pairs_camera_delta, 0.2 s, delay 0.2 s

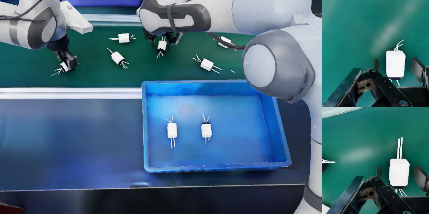R 3 -226 1056, -6 45 89, 98 18 -3, 55. L -323 -150 996, -5 44 89, 68 67 -29, 55. Camera 857, 5 -45 -89

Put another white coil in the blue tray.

R: position x=+0 y=+2 z=+1 rotation rx=-0.1 ry=+0.0 rz=-0.1 grip=-55 | L: position x=-1 y=+1 z=+0 rotation rx=-0.4 ry=+0.0 rz=-0.1 grip=-55
